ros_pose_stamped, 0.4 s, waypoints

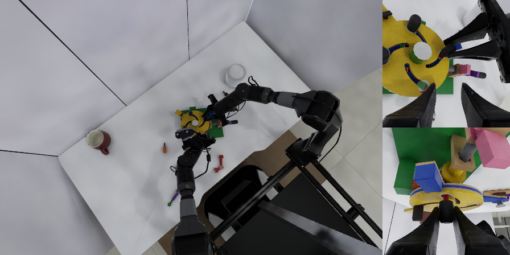R 372 -54 120, 18 67 -72, -97 26 0, 17. L 321 7 142, 27 -67 -69, -42 -73 55, 32. Camera 240 140 1022, 15 -12 -98, -63 -78 0
right_pose: {position: {x: 0.3724, y: -0.0538, z: 0.1199}, orientation: {x: -0.564, y: 0.735, z: 0.228, w: 0.300}}
right_gripper: {position: 0.0170}
left_pose: {position: {x: 0.3213, y: 0.0072, z: 0.1421}, orientation: {x: 0.905, y: -0.154, z: 0.209, w: 0.337}}
left_gripper: {position: 0.0319}

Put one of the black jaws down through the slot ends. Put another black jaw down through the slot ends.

right_pose: {position: {x: 0.3725, y: -0.0537, z: 0.1112}, orientation: {x: -0.564, y: 0.736, z: 0.227, w: 0.298}}
right_gripper: {position: 0.0015}
left_pose: {position: {x: 0.3216, y: 0.0072, z: 0.1424}, orientation: {x: 0.905, y: -0.154, z: 0.209, w: 0.337}}
left_gripper: {position: 0.0317}
